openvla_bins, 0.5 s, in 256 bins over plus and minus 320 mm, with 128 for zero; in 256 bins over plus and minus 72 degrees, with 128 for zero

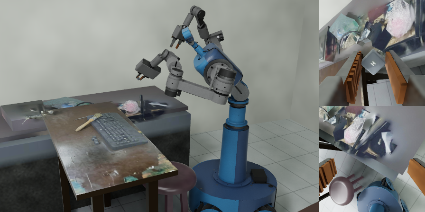R 108 -433 2573, -46 83 31, 57 1 82, 68. L -129 -183 2279, -55 42 72, 83 42 38, 22. Base. Camera 784, 0 -94 -34

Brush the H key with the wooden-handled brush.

128 128 128 128 128 128 255 128 128 128 128 128 128 66 128 128 133
